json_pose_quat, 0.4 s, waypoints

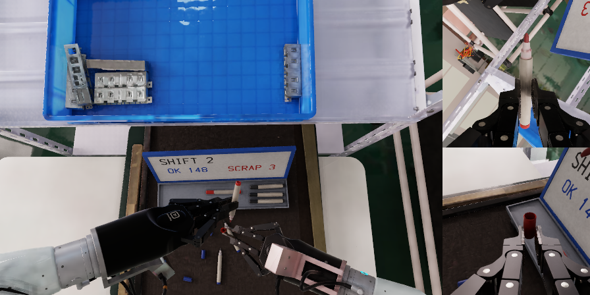R 405 35 224, 28 88 -39, 95 -30 2, 10. L 464 32 331, 33 -82 -47, 56 57 -60, 9. Camera 452 25 871, 22 6 -97, 5 -100 -5
{"right": {"position": [0.405, 0.035, 0.224], "rotation": [0.320, -0.670, -0.497, -0.450], "gripper": 0.010}, "left": {"position": [0.464, 0.032, 0.331], "rotation": [0.292, 0.187, 0.837, -0.423], "gripper": 0.009}}

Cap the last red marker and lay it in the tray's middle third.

{"right": {"position": [0.408, 0.036, 0.234], "rotation": [0.371, -0.699, -0.431, -0.433], "gripper": 0.000}, "left": {"position": [0.461, 0.035, 0.323], "rotation": [0.331, 0.227, 0.816, -0.417], "gripper": 0.000}}
